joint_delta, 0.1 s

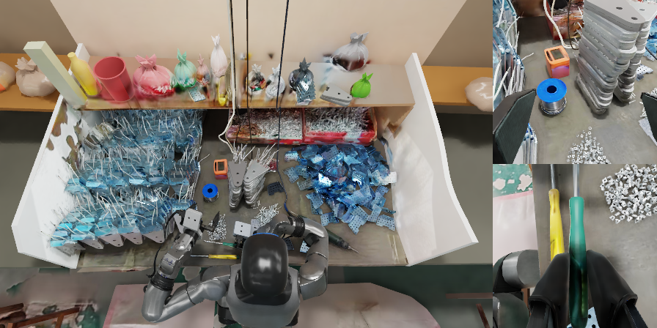R joints -67 -26 48 -25 99 71 -23, 141 92 63, -12 71 -69, 96 -8 -25, 13. L joints 38 63 71 -53 -102 42 7, 224 195 199, 89 -31 -33, -32 -95 2, 82. Camera -107 45 1157, 47 2 -88, 4 -100 0

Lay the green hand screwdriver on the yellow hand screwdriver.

R467553528547485501483487
